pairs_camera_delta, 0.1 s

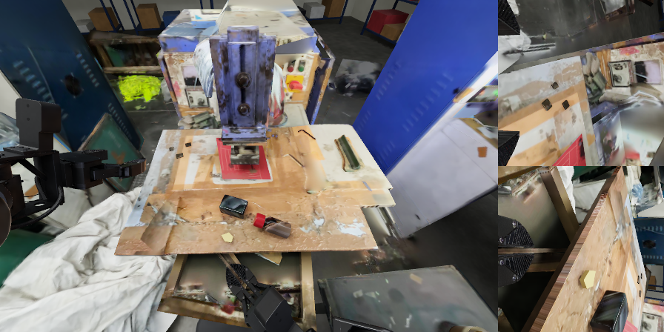R -42 271 475, -62 -23 75, 72 -54 43, 6. L -320 -22 491, 18 -23 96, 97 19 -14, 105. Camera 482, 0 -63 -78

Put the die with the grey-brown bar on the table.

R: position x=-1 y=-3 z=-9 rotation rx=-0.1 ry=-1.3 rz=-1.5 grip=-6
